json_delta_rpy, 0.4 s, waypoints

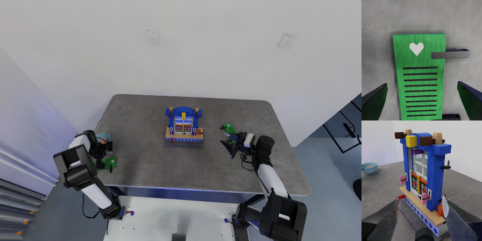R 326 -214 243, 54 83 -13, 84 -55 -3, 49. L 249 462 46, -1 0 -100, -95 -30 1, 81. Camera -105 -5 890, 64 3 -77, 5 -100 1

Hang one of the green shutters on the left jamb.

{"right": {"position": {"x": 0.0, "y": -0.2, "z": 0.1}, "rotation": {"roll": 0.0, "pitch": 0.0, "yaw": 0.1}}, "left": {"position": {"x": 1.4, "y": 1.4, "z": -28.2}, "rotation": {"roll": 0.1, "pitch": -0.1, "yaw": 0.0}, "grip": 0.93}}
